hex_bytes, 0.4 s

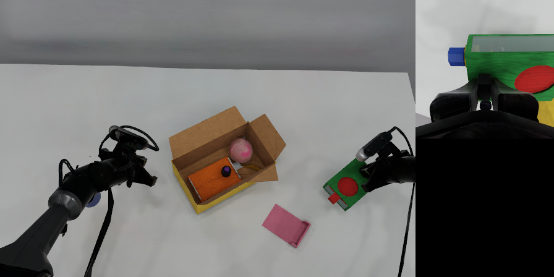R 419 938 333, -21 93 31, -79 3 -62, 14. L -150 881 334, 30 82 49, -87 2 50, 0. Camera 1065, 1 91 41, 100 -1 0

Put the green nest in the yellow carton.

5629DC58A8237DC84DFFF800800800800800800FFF
